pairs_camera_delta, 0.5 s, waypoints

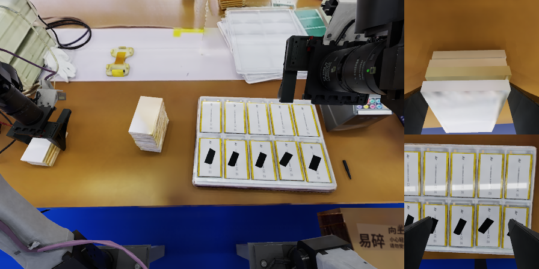R 199 -83 389, 2 -26 96, 100 4 -1, 87. L -455 27 590, 1 49 87, 99 9 -6, 87. Camera 551, 0 -46 -89

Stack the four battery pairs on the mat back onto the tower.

R: position x=+0 y=+0 z=+0 rotation rx=+0.1 ry=+0.0 rz=+0.1 grip=+1 | L: position x=+0 y=-3 z=-3 rotation rx=+0.3 ry=-0.2 rz=+0.1 grip=-42
